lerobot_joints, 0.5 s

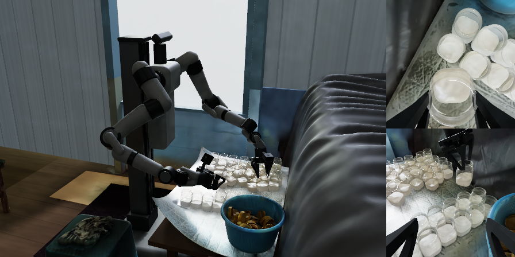R joints 51 47 23 -126 26 -11 -52, 355 -193 233, 56 79 -27, 82 -58 0, 74. L joints -20 11 -40 -83 -16 52 -44, 542 -5 171, 18 -37 -91, -90 -44 1, 45. Torso joints 480. Base. Camera 619 -1582 978, -25 91 -34, 97 26 0
{"right_j1.pos": 50.6, "right_j2.pos": 47.4, "right_j3.pos": 23.2, "right_j4.pos": -125.5, "right_j5.pos": 25.5, "right_j6.pos": -11.0, "right_j7.pos": -52.4, "right_grip.pos": 83, "left_j1.pos": -20.3, "left_j2.pos": 11.3, "left_j3.pos": -39.9, "left_j4.pos": -83.0, "left_j5.pos": -16.0, "left_j6.pos": 52.1, "left_j7.pos": -43.9, "left_grip.pos": 50, "t1.pos": 480.0, "forward.pos": 0.0, "left.pos": 0.0, "turn_left.pos": 0.0}

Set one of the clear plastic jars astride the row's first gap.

{"right_j1.pos": 50.6, "right_j2.pos": 47.4, "right_j3.pos": 23.2, "right_j4.pos": -125.5, "right_j5.pos": 25.5, "right_j6.pos": -11.0, "right_j7.pos": -52.4, "right_grip.pos": 82, "left_j1.pos": -20.9, "left_j2.pos": 6.2, "left_j3.pos": -40.7, "left_j4.pos": -79.7, "left_j5.pos": -17.2, "left_j6.pos": 53.5, "left_j7.pos": -42.8, "left_grip.pos": 43, "t1.pos": 480.0, "forward.pos": -0.3, "left.pos": 0.0, "turn_left.pos": 0.0}
